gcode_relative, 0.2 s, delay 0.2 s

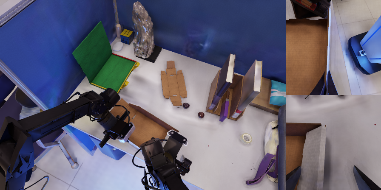R 368 -138 32, 62 -22 -76, -33 -94 0, 88. L 367 40 29, -23 -65 -73, -94 35 -2, 2. Camera 166 -77 747, 50 13 -86, 24 -97 0

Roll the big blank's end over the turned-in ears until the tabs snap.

T1 G91 G1 X0.4 Y0.0 Z-0.4
T2 G91 G1 X-0.4 Y-0.5 Z0.0 A-0.1 B0.3 C0.3 S0.0
